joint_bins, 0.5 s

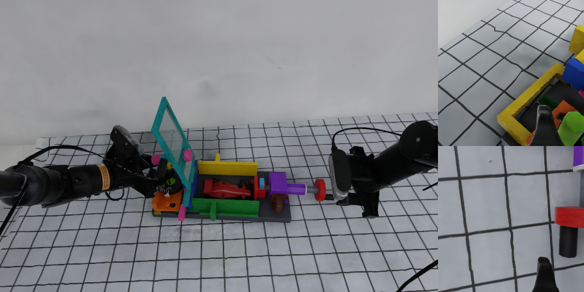R joints 8 100 -57 22 35 -99, 360 -214 69, 27 24 -93, 96 -8 26, 44. L joints 8 109 -50 80 -49 -40, 419 183 96, 56 -67 -49, -77 -64 -1, 44. Camera 24 39 577, 69 2 -72, -1 -100 -4

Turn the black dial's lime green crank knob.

128 128 128 128 128 128 109 129 129 127 130 128 127 0
